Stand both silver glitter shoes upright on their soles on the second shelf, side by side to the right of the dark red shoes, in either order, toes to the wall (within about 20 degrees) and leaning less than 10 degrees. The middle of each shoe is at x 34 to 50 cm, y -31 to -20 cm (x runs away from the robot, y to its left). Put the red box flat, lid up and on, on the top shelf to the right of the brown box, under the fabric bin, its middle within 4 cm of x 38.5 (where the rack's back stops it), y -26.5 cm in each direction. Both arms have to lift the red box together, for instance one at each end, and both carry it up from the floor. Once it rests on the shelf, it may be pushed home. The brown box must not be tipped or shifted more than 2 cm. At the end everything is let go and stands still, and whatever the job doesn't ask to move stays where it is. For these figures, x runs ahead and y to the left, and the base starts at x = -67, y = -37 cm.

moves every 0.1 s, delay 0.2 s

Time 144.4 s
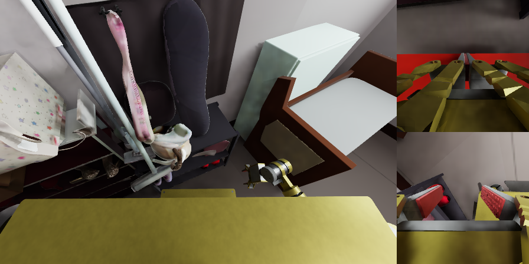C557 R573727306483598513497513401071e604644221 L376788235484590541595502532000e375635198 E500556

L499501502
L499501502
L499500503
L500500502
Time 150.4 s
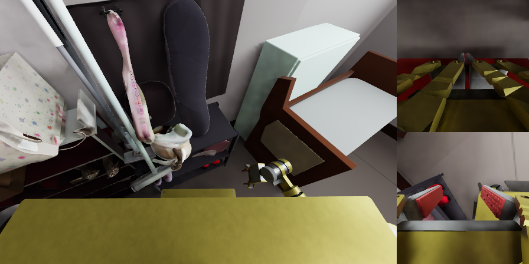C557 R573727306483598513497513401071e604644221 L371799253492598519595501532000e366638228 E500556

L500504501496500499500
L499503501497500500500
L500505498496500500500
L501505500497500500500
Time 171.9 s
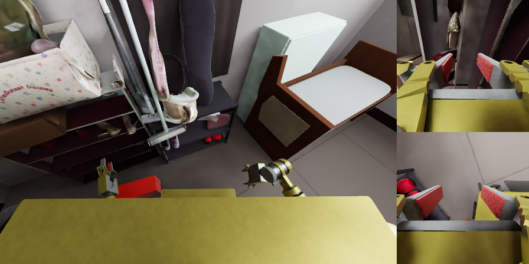C556 R573723309483598513498513401071e605640224 L362689327452509587516599499045e357629219 E500556

L496494512501501504500
L496495513501501504500
L497495513502501503500
L497495512502501503500
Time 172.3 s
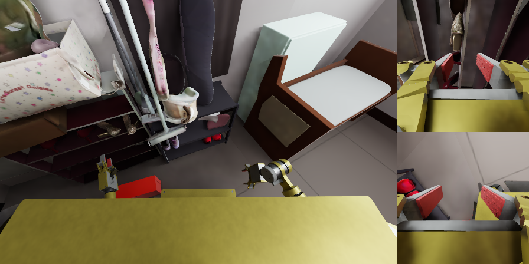C556 R573723309483598513498513401071e605640224 L361687331453505588511599500045e357630222 E500556

L497495512501501504500
L498497506
L497498505
L496498508501500502500
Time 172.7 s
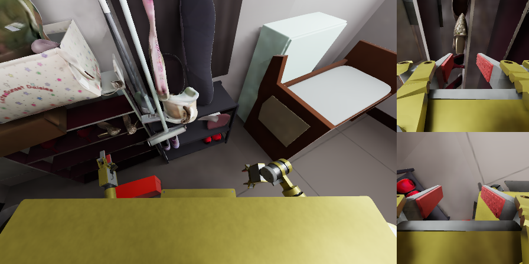C556 R573723309483598513498513401071e605640224 L360685336454501589506600502045e357630225 E500556

L496497509
L497497508501501502500
L497497507
L497498506
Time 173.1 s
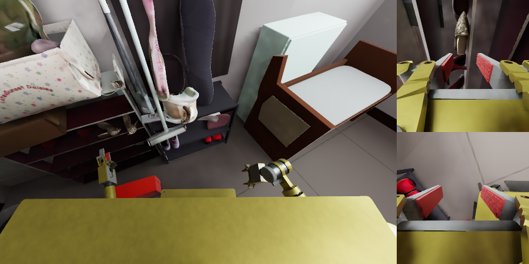C556 R573723309483598513498513401071e605640224 L359684339455499589503600503045e357630226 E500556

L497499505501500501500
L497499505
L498498505
L498498504500500501500
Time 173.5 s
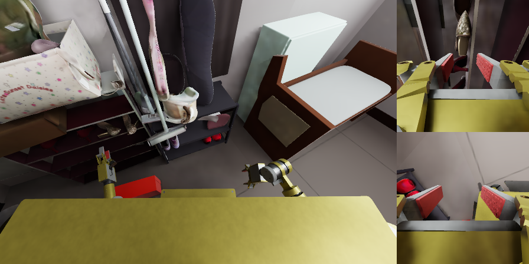C556 R573723309483598513498513401071e605640224 L357683341455497589501600504045e357630228 E500556

L499499504
L499500503
L498499503500500501500
L499499503
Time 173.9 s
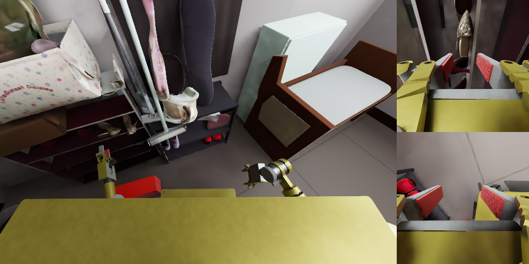C556 R573723309483598513498513401071e605640224 L357682343455497589501600504045e357630229 E500556

L499500502
L499500502501500501500
L499499502
L499499502
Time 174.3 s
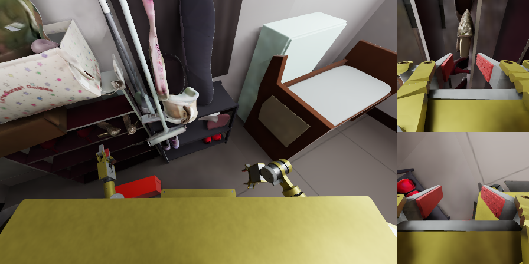C556 R573723309483598513498513401071e605640224 L356682344455496589499600504045e357630229 E500556

L499500502
L499500502
L499499502500501501500
L499499502
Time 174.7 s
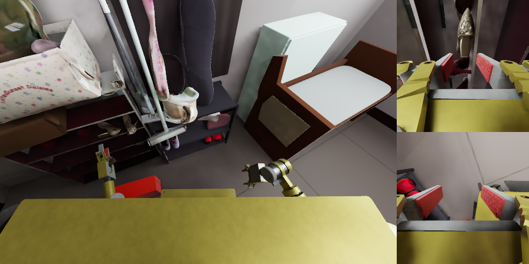C556 R573723309483598513498513401071e605640224 L356682345455496589499600505045e357630230 E500556

L499500502
L499500502
L499499502
hold
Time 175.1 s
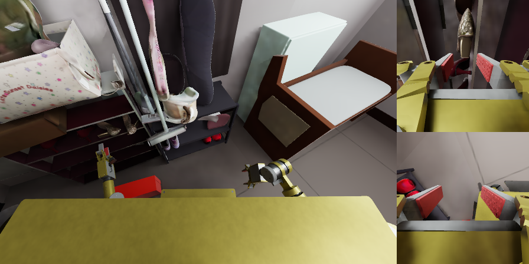C556 R573723309483598513498513401071e605640224 L356682346456495590499600504045e356630230 E500556

hold
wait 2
L496500505502499501500
L493499510504497502500
L493498511503497502500
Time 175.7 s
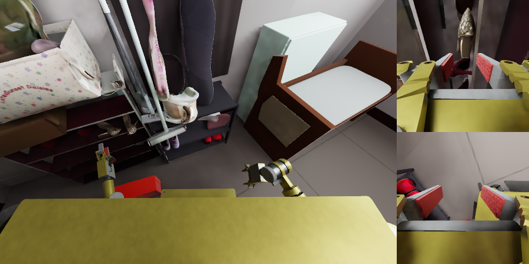C556 R573723309483598513498513401071e605640224 L354681347455493589497600506045e358630232 E500556

L494498510503498502500
L494498509503498502500
L496499507502498501500
L497499507502498500500
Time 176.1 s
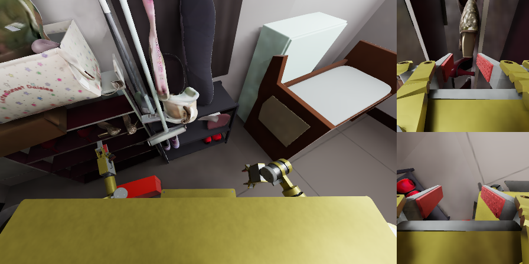C556 R573723309483598513498513401071e605640224 L351681351452488587494599510045e361632236 E500556

L497500507
L496500506501499501500
L496499506
L498500506501499501500
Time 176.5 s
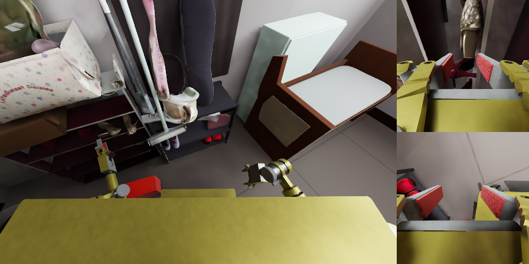C556 R573723309483598513498513401071e605640224 L350681354451486586493599512045e364633239 E500556

L498500504
L498500504501499500500
L497500504
L498499504501500501500
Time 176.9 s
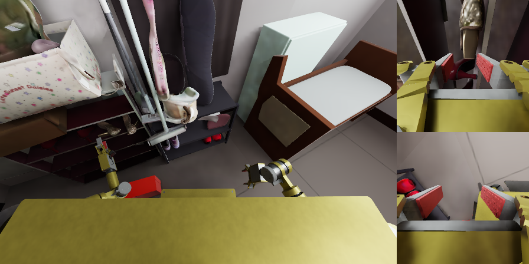C556 R573723309483598513498513401071e605640224 L348680356449484585492599513045e366634242 E500556

L499500502
L500501502
L499501502
L499500502
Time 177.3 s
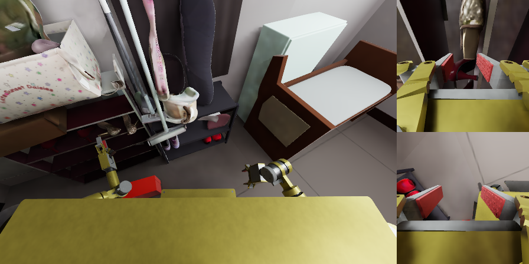C556 R573723309483598513498513401071e605640224 L348680357450483585491599514045e366634243 E500556

L499500503
L499501502
L499501502
L499500502
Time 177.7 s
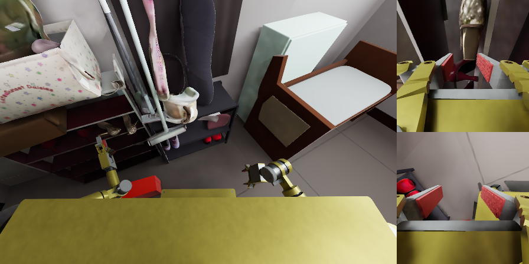C556 R573723309483598513498513401071e605640224 L347680358450483585491599514045e367634244 E500556

L499500502
L499501502
L499500502
L499500502
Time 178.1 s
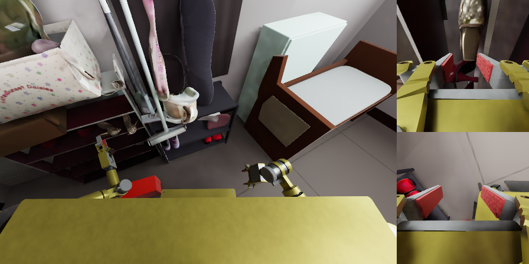C556 R573723309483598513498513401071e605640224 L347680359450483585491599514045e367634244 E500556

L499501503
L499501502
hold
hold
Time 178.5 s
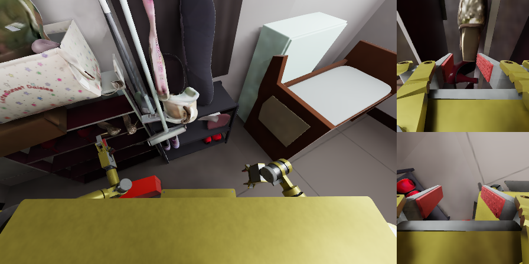C556 R573723309483598513498513401071e605640224 L347680360450483585491599514045e367634245 E500556

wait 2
L499501503
L498502505
L497502505
L497502505
L499501503
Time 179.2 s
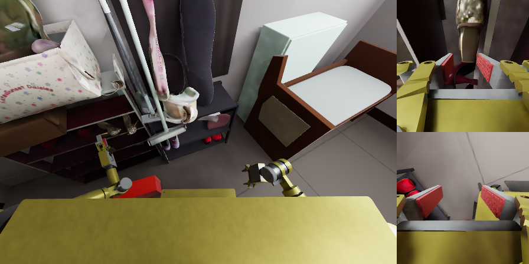C556 R573723309483598513498513401071e605640224 L346681361450483585491599514045e368634247 E500556

L499500503
L498501504
L498501504
L499501502
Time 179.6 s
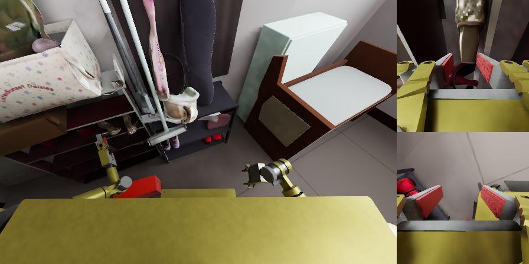C556 R573723309483598513498513401071e605640224 L345681363450483585491598515045e368634248 E500556

L499501502
L498501502
L499501502
L499501502
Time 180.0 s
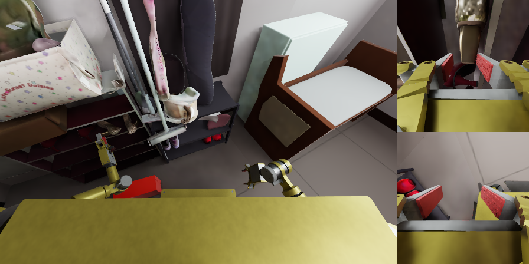C556 R573723309483598513498513401071e605640224 L345681364450482585492598515045e368634249 E500556

L499501503
L500500500500500500500 B500500500
L500500500500500500500 B500500500
L502505498
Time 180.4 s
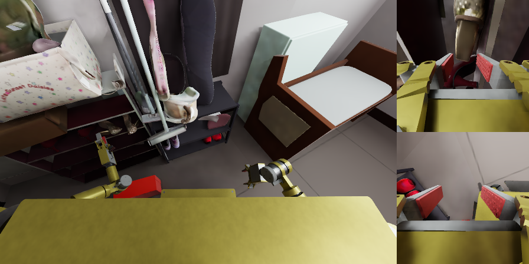C556 R573723309483598513498513401071e605640224 L345680364449482584492598516044e368634249 E500556

L502501496
L501501498
hold
hold
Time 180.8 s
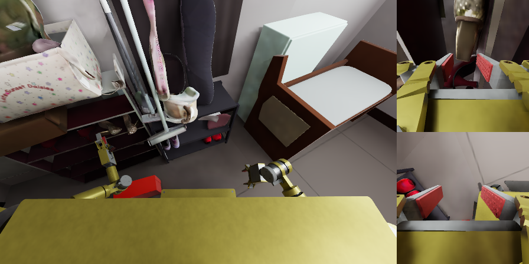C556 R573723309483598513498513401071e605640224 L345681364450483585492598515044e368634248 E500556

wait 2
L503497502497500502507
L506493504494499504507
L504495502496499502505
L502499501
L502501501499500501500
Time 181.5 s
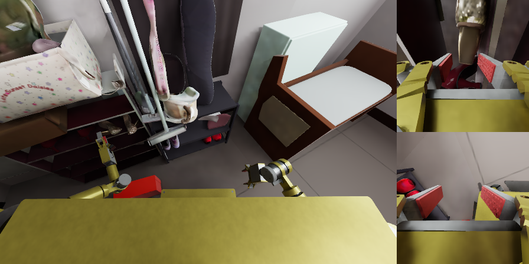C556 R573723309483598513498513401071e605640224 L347678365449486585488599510050e366633247 E500556

L502501501
L502500501499500501500
L503500501
L503500501499500500500
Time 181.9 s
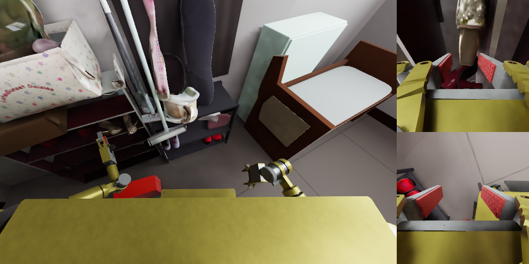C556 R573723309483598513498513401071e605640224 L347679365449486585486599508050e365633247 E500556

L502501502498500501500
L502500502
L502500501
L502501501499500501500
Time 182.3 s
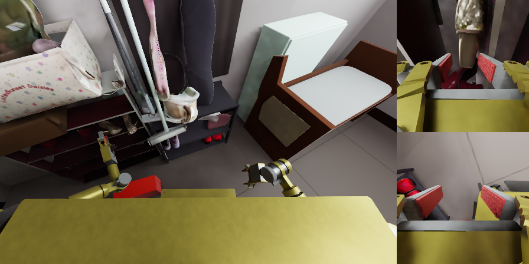C556 R573723309483598513498513401071e605640224 L348679366449487585486599506050e365633247 E500556

hold
hold
hold
hold
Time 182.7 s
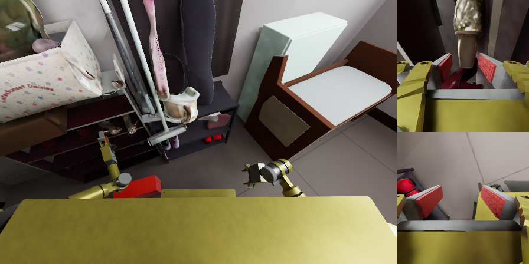C556 R573723309483598513498513401071e605640224 L348679366449488585485599505050e365633247 E500556

hold
L499500502
L499500503
L499500503
L499500503
L499500503
L499500502
L499500502
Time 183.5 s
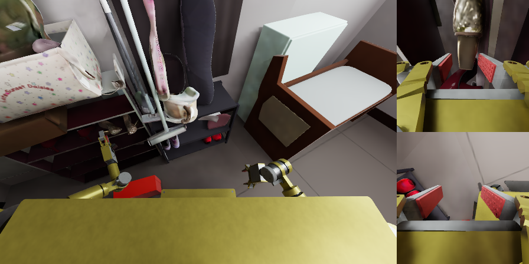C556 R573723309483598513498513401071e605640224 L348679367450488585484599505050e365633248 E500556

L498500502
L499499502
L499500502
L499500502
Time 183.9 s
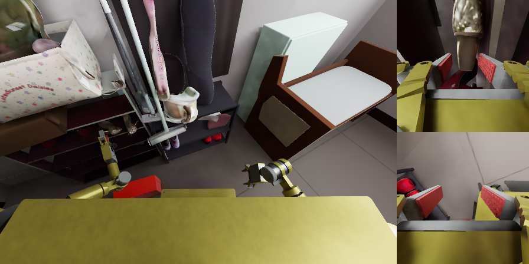C556 R573723309483598513498513401071e605640224 L348679368450488586485599505050e365633248 E500556

L499500502
L499500502
L499500502
L499500503
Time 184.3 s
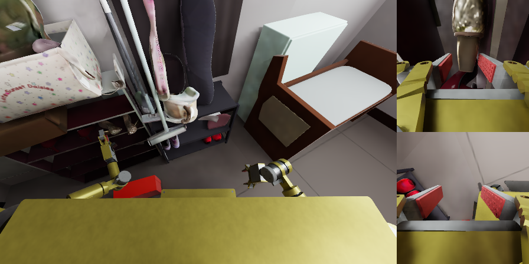C556 R573723309483598513498513401071e605640224 L347679369450488586484599505050e365633249 E500556

L499500503
hold
hold
hold
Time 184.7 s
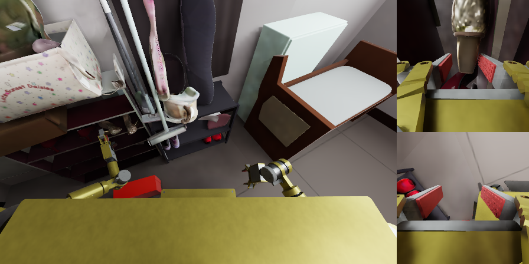C556 R573723309483598513498513401071e605640224 L347679370450488586484599505050e365633250 E500556

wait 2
L500500500500500500460
L500500500500500500460
L500500500500500500462
L499500500500500500467
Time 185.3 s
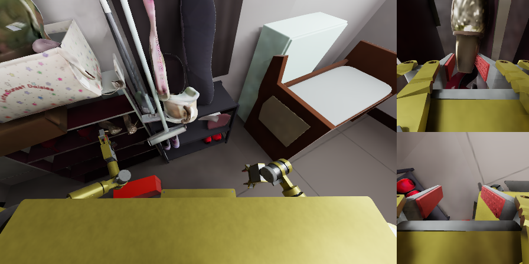C556 R573723309483598513498513401071e605640224 L347679370450488586484599505034e365633250 E500556

L500501499500500500467
L500501500500500500467
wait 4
L502495498501500497490
L503489495502500495490
L502493497502500497490
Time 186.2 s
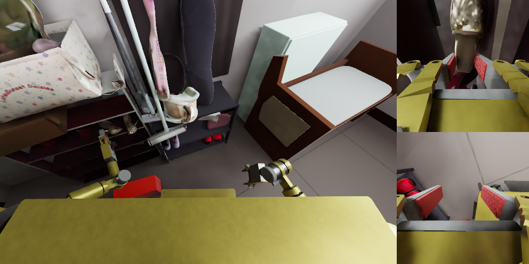C556 R573723309483598513498513401071e605640224 L348678370449489585488599506034e365632249 E500556

L501500499504500492490
L503501499507501486490
L503501499508501484490
L503501500509500484490
